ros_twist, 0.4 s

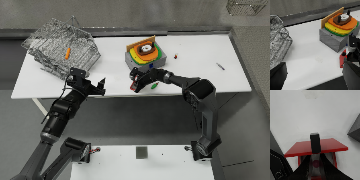R 374 15 41, 27 46 -85, 86 -51 0, 9. L 252 207 293, 84 -27 -46, -32 -95 -2, 83. Camera -141 47 895, 49 -2 -87, -3 -100 1

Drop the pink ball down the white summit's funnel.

right_twist: {linear: {x: 0.017, y: -0.048, z: 0.091}, angular: {x: 0.03, y: -0.06, z: -0.09}}
right_gripper: {position: 0.001}
left_twist: {linear: {x: 0.000, y: 0.000, z: 0.000}, angular: {x: 0.00, y: 0.00, z: 0.00}}
left_gripper: {position: 0.084}
